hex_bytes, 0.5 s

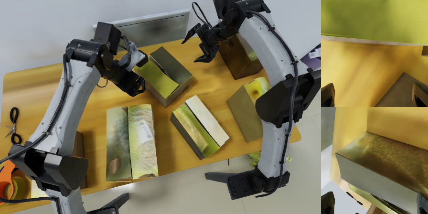R 116 548 424, -58 80 10, 60 51 -62, 81. L -92 551 287, 36 92 17, 74 -17 -66, 81. Camera 709, 0 94 34, 100 0 0

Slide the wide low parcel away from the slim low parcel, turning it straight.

82C7A387F82E7B887C2F18457FD8AE7B47F18562F1
